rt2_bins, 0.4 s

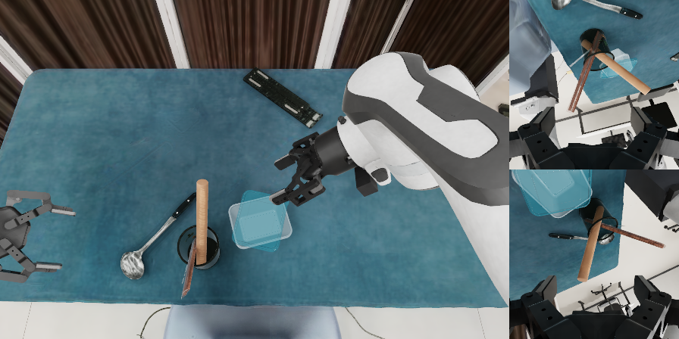R 449 -67 286, -14 74 -66, -91 16 38, 85. L 348 308 288, -1 -80 -61, 96 -18 22, 83. Camera 212 -21 868, 41 -1 -91, -2 -100 0

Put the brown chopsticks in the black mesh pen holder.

1 128 128 128 128 128 128 0 128 128 128 128 128 128 7
